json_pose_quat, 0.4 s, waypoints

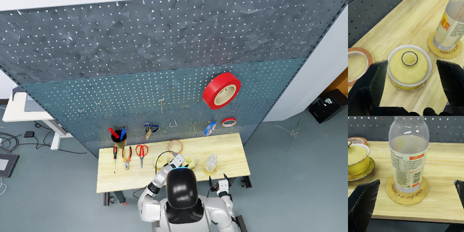R 195 -218 109, 95 10 -28, 11 -99 0, 81. L 285 -30 146, 51 -65 -57, -78 -62 0, 56. Camera -92 25 1321, 51 -1 -86, -5 -100 -2
{"right": {"position": [0.195, -0.218, 0.109], "rotation": [0.031, -0.798, -0.044, -0.600], "gripper": 0.081}, "left": {"position": [0.285, -0.030, 0.146], "rotation": [0.204, 0.797, -0.385, 0.419], "gripper": 0.056}}

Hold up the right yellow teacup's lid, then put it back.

{"done": true}
